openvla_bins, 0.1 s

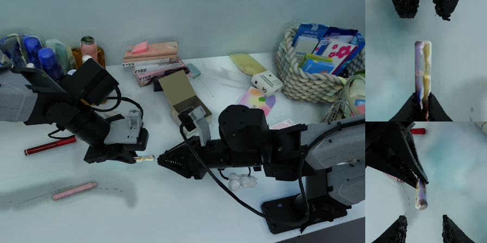R -34 78 550, -91 13 39, 36 -22 91, 34. L -114 81 572, 53 58 62, -14 78 -61, 12. Camera 574, 13 -57 -81

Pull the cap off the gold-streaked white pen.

123 126 127 128 127 127 95 128 128 128 128 128 128 0
